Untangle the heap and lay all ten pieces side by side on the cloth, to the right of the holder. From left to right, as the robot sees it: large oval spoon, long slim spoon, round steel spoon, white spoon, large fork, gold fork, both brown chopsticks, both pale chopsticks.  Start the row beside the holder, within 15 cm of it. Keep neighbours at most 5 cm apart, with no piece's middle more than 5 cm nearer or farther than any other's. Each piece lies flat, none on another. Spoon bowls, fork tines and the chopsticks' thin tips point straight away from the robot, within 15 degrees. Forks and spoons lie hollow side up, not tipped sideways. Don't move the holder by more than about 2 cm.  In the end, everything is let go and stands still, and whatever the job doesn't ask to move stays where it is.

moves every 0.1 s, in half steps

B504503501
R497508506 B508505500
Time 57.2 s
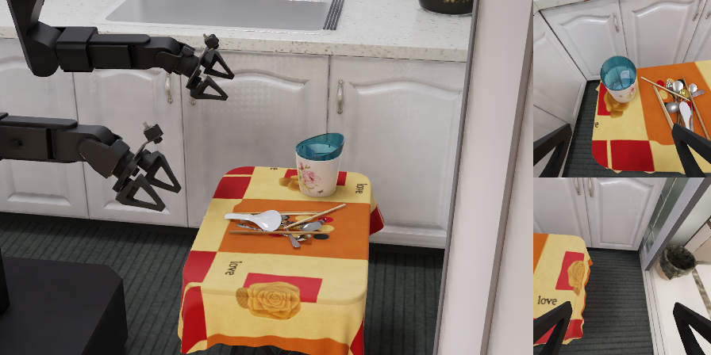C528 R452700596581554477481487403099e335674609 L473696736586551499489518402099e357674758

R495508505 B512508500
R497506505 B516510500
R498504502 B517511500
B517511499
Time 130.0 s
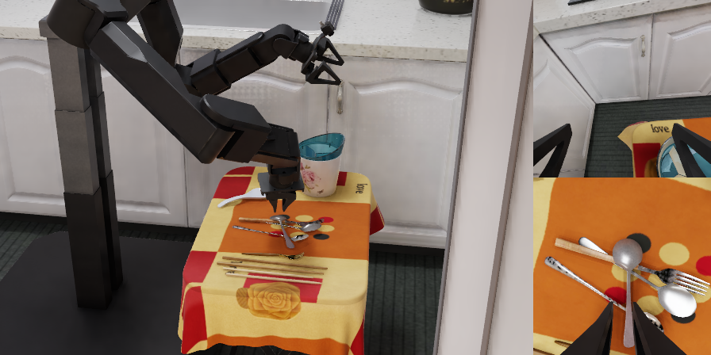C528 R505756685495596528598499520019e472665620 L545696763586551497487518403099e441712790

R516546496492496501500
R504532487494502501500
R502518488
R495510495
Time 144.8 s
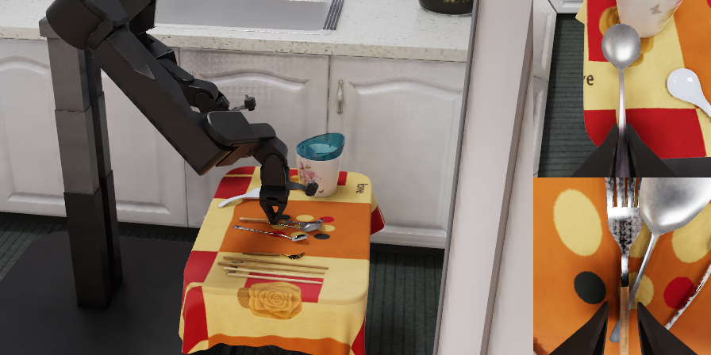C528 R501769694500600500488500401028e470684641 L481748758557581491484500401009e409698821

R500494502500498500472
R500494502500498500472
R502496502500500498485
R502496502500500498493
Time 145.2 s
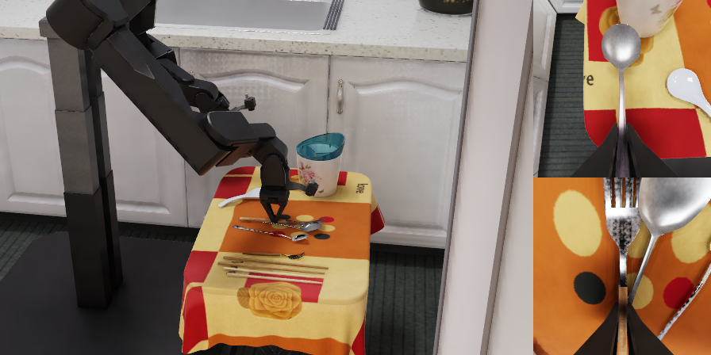C528 R501769694500600500488500401008e470684641 L481748758557581491484500401009e409698821

R500496502500498500493
R500496502500498500493
R501496506
R500496512
R502486512
R503480508
R503462495
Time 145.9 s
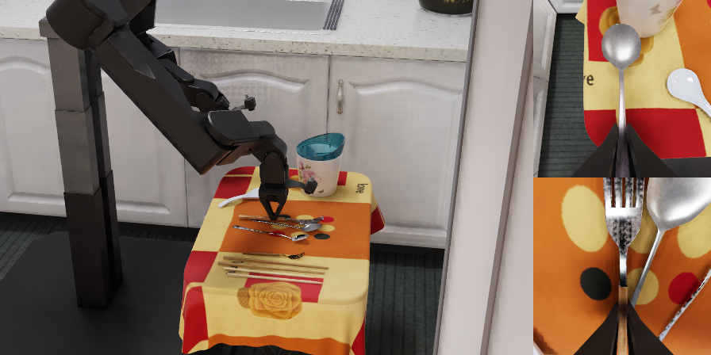C528 R501768696500600499488499401008e470684642 L481748758557581491484500401009e409698821

R508442489
R508442442501502496493
R497458387498506498493
R485484345494510501493
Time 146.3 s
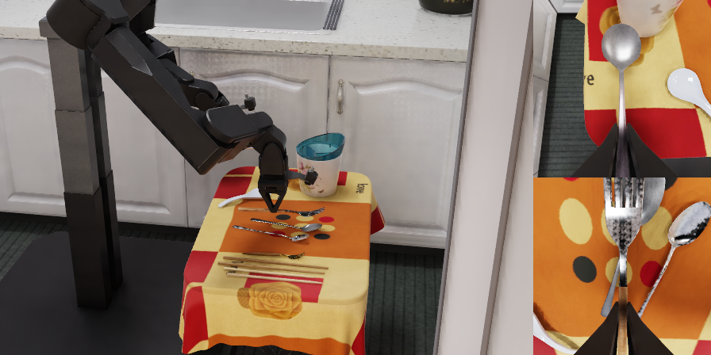C528 R501759690501600500489500401008e471679633 L481748759557581491484500401009e408698821

R488490348496508499493
R489518399498504500493
R493544436498504500493
R496552470e475528498
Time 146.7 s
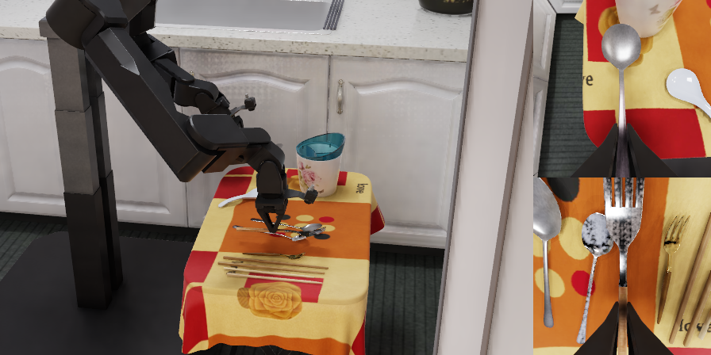C528 R500762668503600498486498401008e464676618 L481748758557581491484500401009e409698821

R488554477499506504493e479530505
R490532489501506504493
R499510496
hold
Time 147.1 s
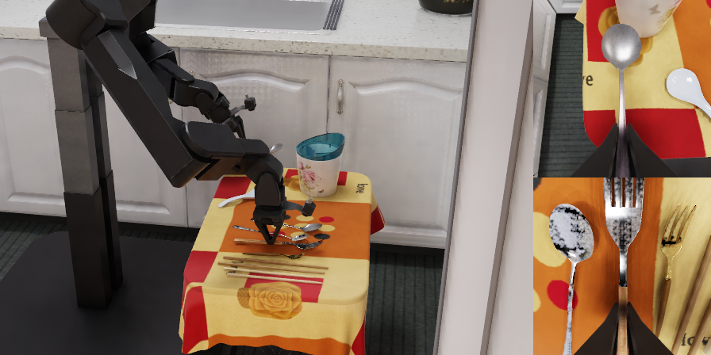C528 R499767666502600497484498401008e461680618 L481748758557581491484500401009e409698821

hold
hold
hold
hold
hold
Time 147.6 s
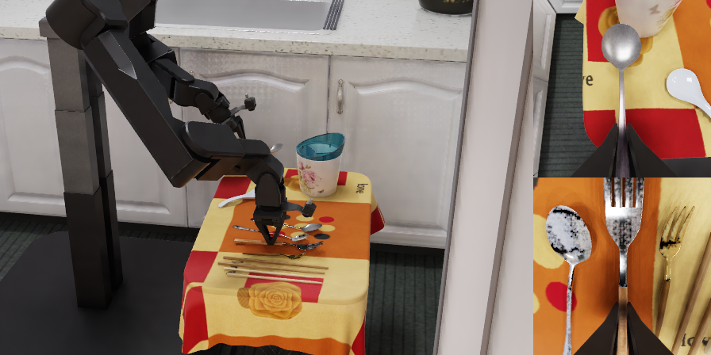C528 R499768666502600497483497401007e461680619 L481748758557581491484500401009e409698821

hold
hold
R498498500500500500522
R498500500500500500522
R498498500500500500518
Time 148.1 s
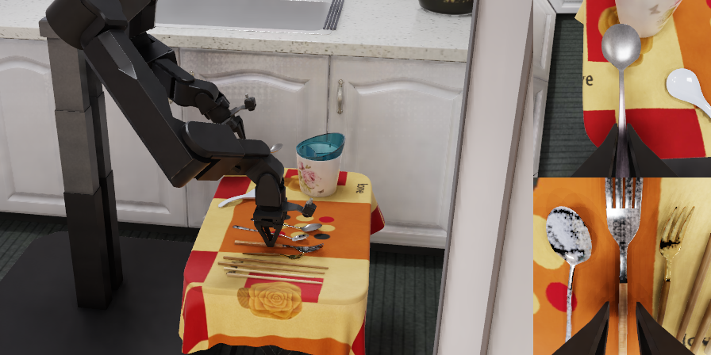C528 R499768666502600497483498401026e461680619 L481748758557581491484500401009e409698821

hold
hold
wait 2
R498490500
R500484500
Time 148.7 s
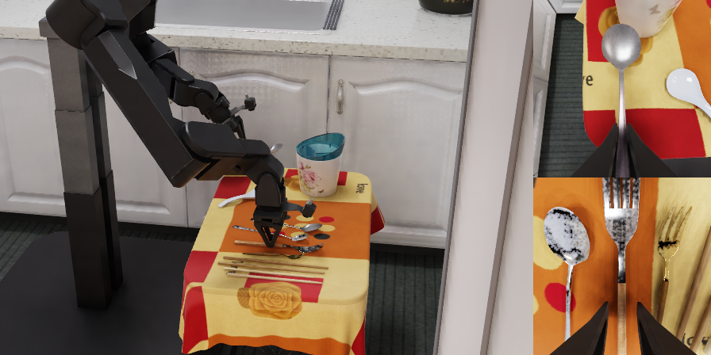C528 R499768666502600497483497402027e462679619 L481748758557581491484500401009e409698821

R502462502
R506444501500502500500
R521430531504508497494
R541420546501516496494
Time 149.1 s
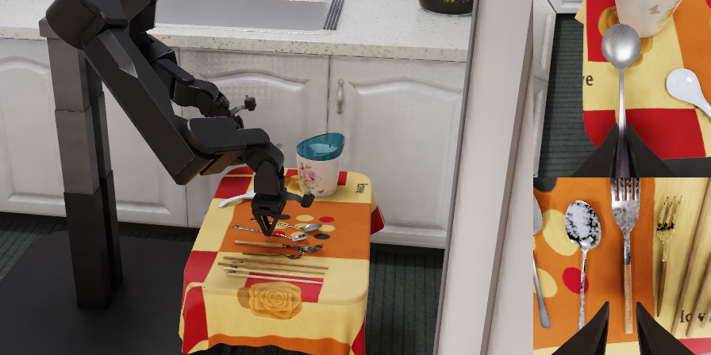C528 R498762668499600496479496402026e463678618 L481748758557581491484500401009e409698821

R551440585504518497500
R556460629507514495500
R547498610506512497500
R539526567502514500500
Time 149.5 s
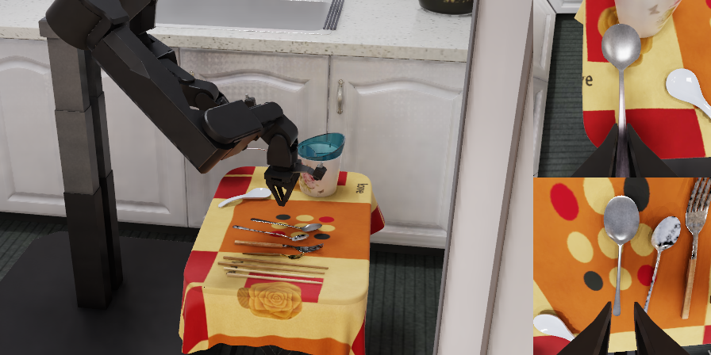C528 R508754691502600501468502405022e471680635 L481748758557581491484500401009e409698821

R524540512498514500500
R504550489496508503500
R496532486
R501512492
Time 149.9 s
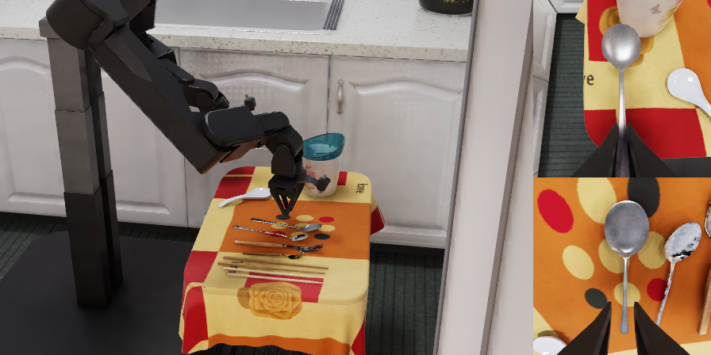C528 R509761691500600500464500407022e470683639 L481748759557581491484500401009e409698821

R506500497
R506498497
R505498495
R505498495
R506498497
R504498497
hold
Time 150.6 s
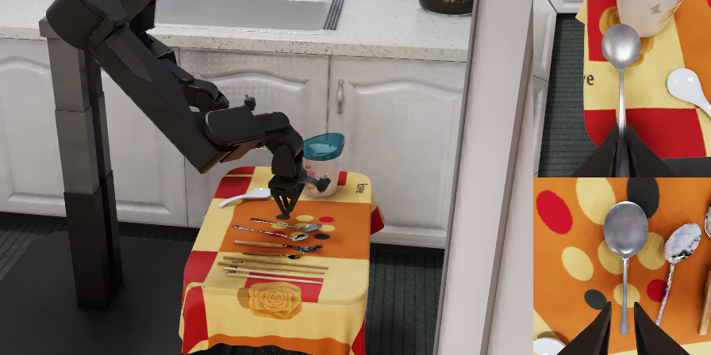C528 R509761691500600500464500407022e470683640 L481748759557581491484500401009e409698821

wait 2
R502516500
R500536502
R496542499
R488542498
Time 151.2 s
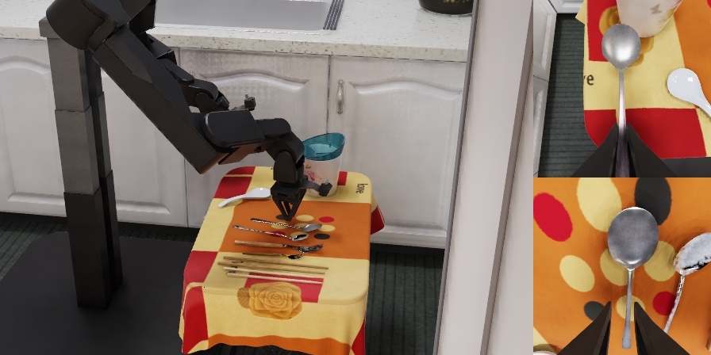C528 R510766691502600500465501406022e470685642 L481748759557581491484500401009e409698821

R491524495
R495508497
hold
hold
R496508499
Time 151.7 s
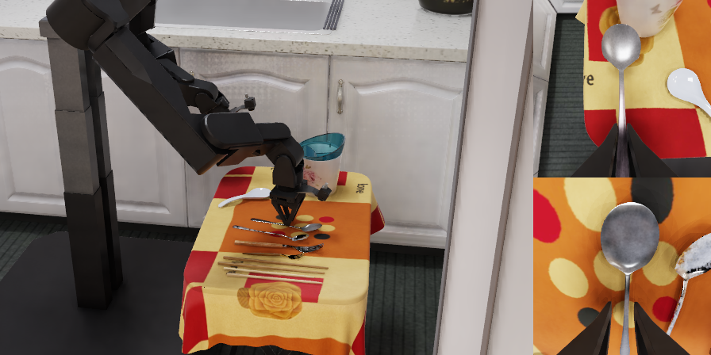C528 R510768691501600499465500406022e469686643 L481748759557581491484500401009e409698821

R496512499
R495512497
R496506499
hold
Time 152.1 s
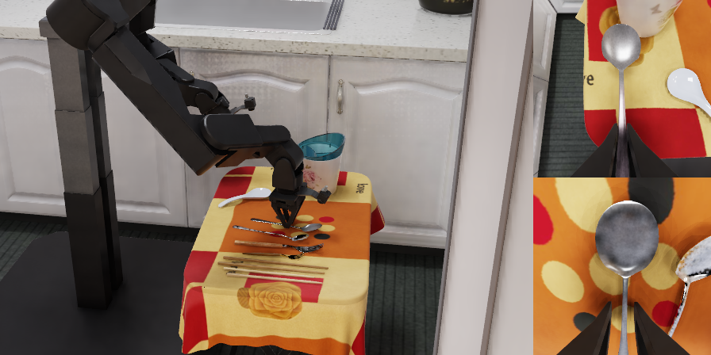C528 R510769690501600499464500407022e469686643 L481748759557581491484500401009e409698821

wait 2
R498502502
R498506502
R498504502500500500478
R498502500500502500478
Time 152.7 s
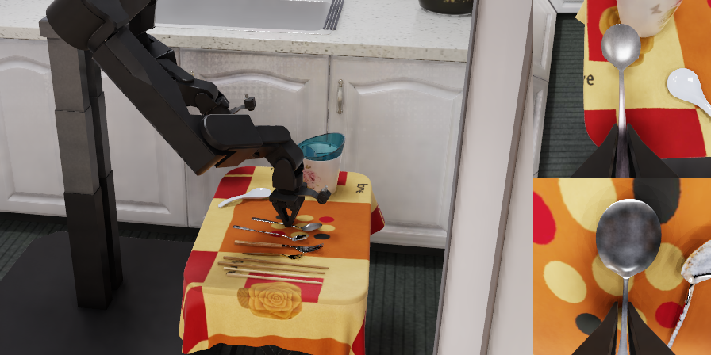C528 R510770691501600500464500407007e469687643 L481748759557581491484500401009e409698821

R497502496500502502491
R497502496
R497502496
R497502494
R499494494
R499486496
R504466497500498500496
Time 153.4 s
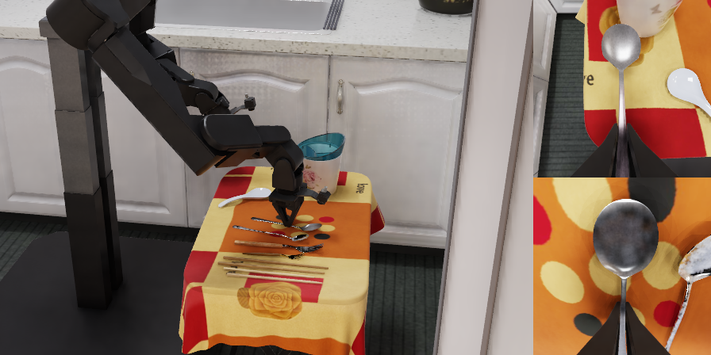C528 R509770690500600499463499407005e469686643 L481748759557581491484500401009e409698821

R508448501500494498496
R514432536501484496496
R524424555501478494496
R521452586501474494496
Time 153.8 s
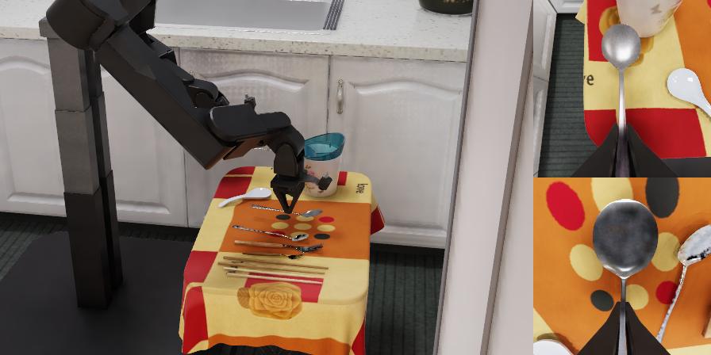C528 R510762694499600498468498405005e472683644 L481748759557581491484500401009e409698821

R512480620503472495496
R504520594502476498496
R507550533496484499496
R507554483492498501496
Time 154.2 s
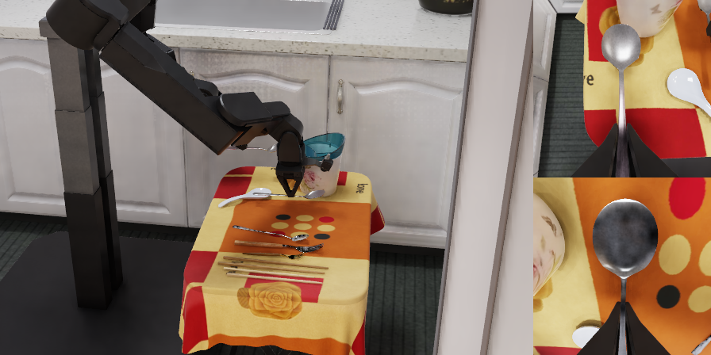C528 R512764713501600502485502401005e476681659 L481748759557581491484500401009e409698821

R502548471492504501496
R498524488
R501502504
R501494508
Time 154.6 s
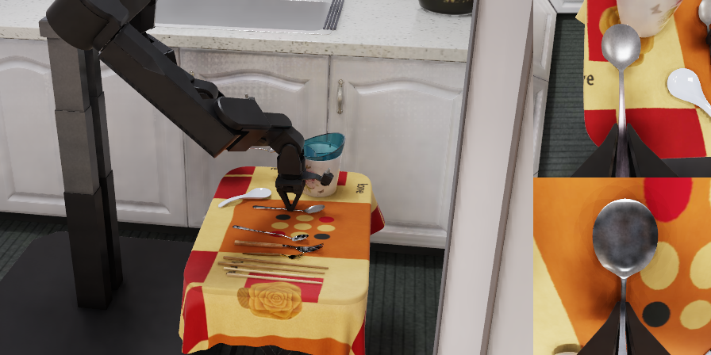C528 R512769709500600499483499402005e475683660 L481748759557581491484500401009e409698821

R503494508
R503494506
R503494504
R503494504
R503494504
R503496504
R501496504
hold
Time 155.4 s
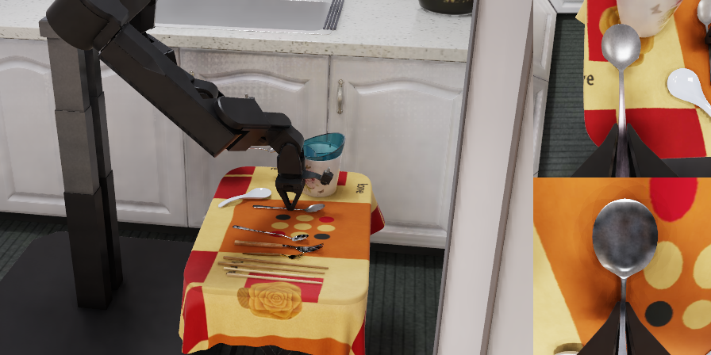C528 R512769710501600499483499401005e475683660 L481748759557581491484500401009e409698821

hold
hold
R500500498500500500520
R500500500500500500520
R500498498500500500517
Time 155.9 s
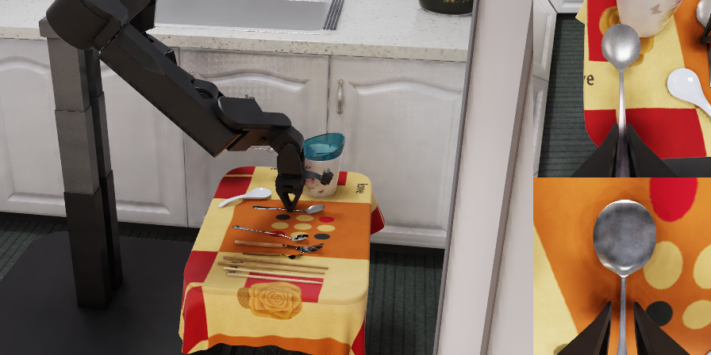C528 R512769710501600499483499401023e475683660 L481748759557581491484500401009e409698821

hold
hold
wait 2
R500490500
R502480500
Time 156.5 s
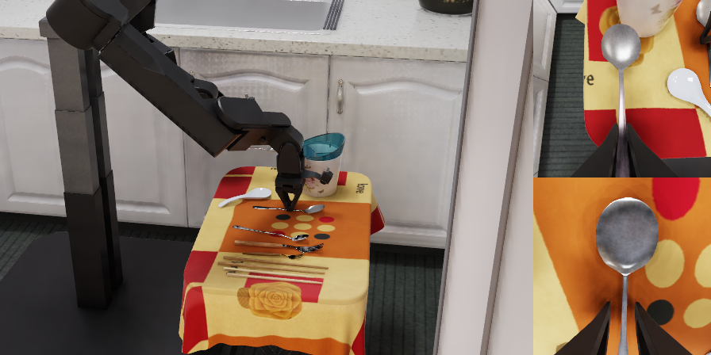C528 R511769711501600499484499401024e475683660 L481748759557581491484500401009e409698821

R501456496500502500500
R505434493500506500500
R497426454502512498500
R479432412504518499500
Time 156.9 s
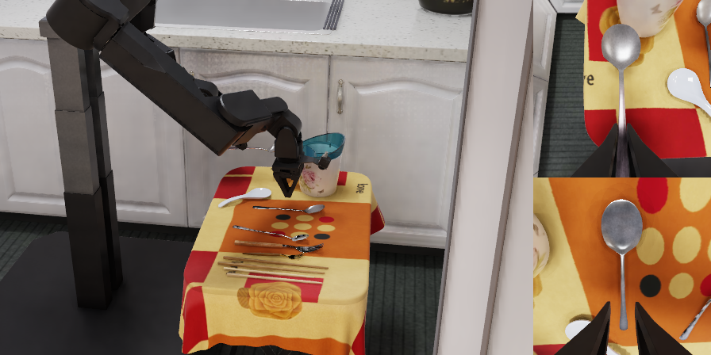C528 R509757708501600498479498402024e476680653 L481748759557581491484500401009e409698821

R455458377504522501500
R448476370504524501500
R448502398506520501500
R443530419505516505500
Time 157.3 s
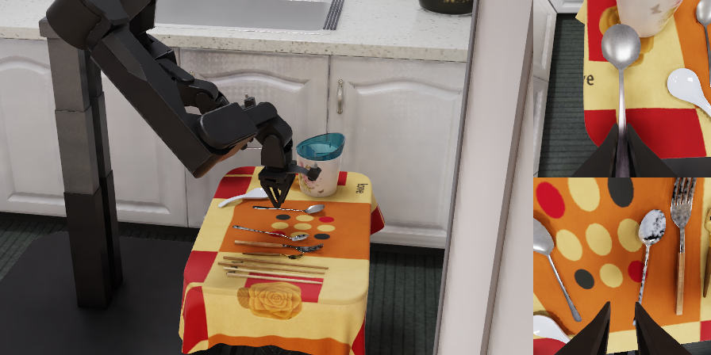C528 R504753687503600499466500406024e468681632 L481748759557581491484500401009e409698821

R463542455503510506500
R489542477502506502500
R499526490
R498516484499506504500
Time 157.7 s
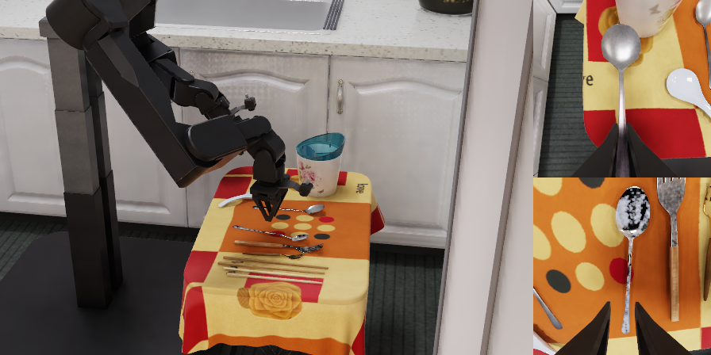C528 R499760682501600501463501407024e462686628 L481748758557581491484500401009e409698821

R500506486
R502506486
R502504488
R502504488
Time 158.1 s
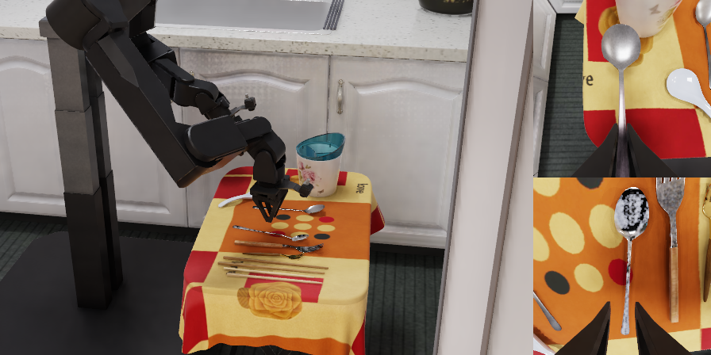C528 R499760681501600500463501407024e462686628 L481748758557581491484500401009e409698821

R501502492
R501502494
hold
hold
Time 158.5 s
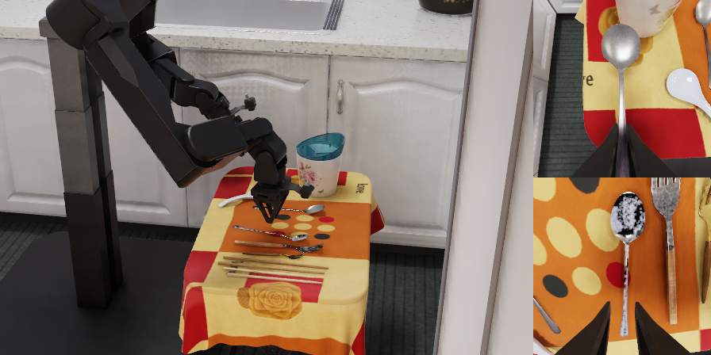C528 R499760681501600500462501408024e462686628 L481748758557581491484500401009e409698821

hold
hold
R500520500
R500540502
R497548496
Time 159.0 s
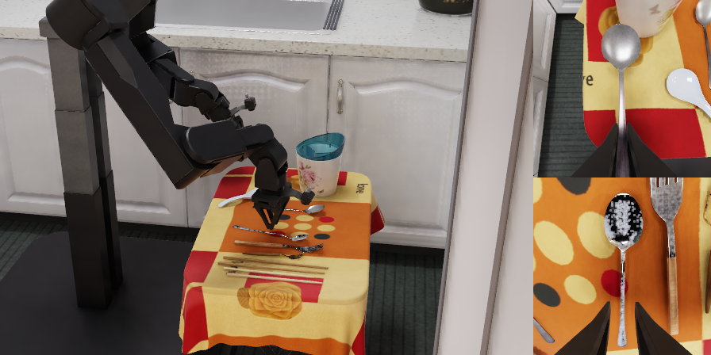C528 R499765679501600500461500408024e461687628 L481748758557581491484500401009e409698821

R497542505
R502524512
R502514512
R502506510
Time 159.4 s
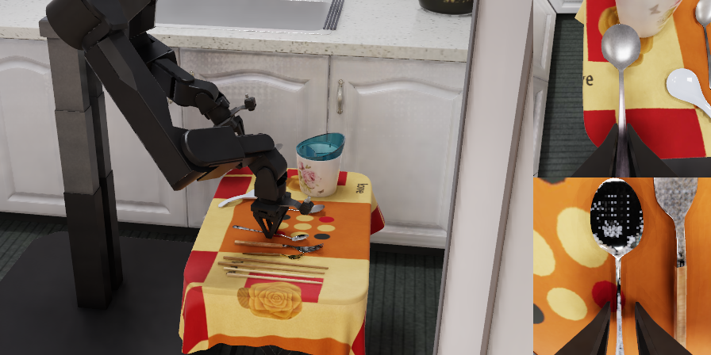C528 R499770679500600500461500408024e460689630 L481748758557581491484500401009e409698821

R502502510
R502502510498500498476
R502502510498500498476
R499502508500500500488
